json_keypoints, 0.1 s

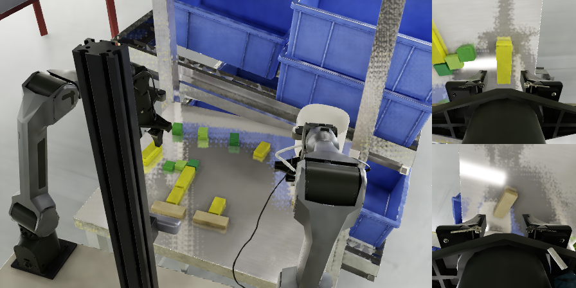R 309 -245 106, 41 8 -91, -21 98 0, 53. L 379 212 67, 13 -2 -99, 12 99 0, 54. Camera -555 -334 887, 74 27 -62, 34 -94 -1
{"right": {"points": [260.1, -255.2, 215.1, 316.8, -280.7, 106.1, 301.5, -209.6, 105.8]}, "left": {"points": [363.2, 213.7, 185.5, 383.5, 248.4, 66.5, 374.5, 174.9, 66.6]}}

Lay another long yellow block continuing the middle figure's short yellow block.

{"right": {"points": [260.7, -255.4, 214.9, 317.4, -281.3, 106.0, 301.9, -209.4, 105.6]}, "left": {"points": [363.0, 213.8, 158.1, 384.5, 248.3, 39.3, 375.0, 175.4, 39.1]}}
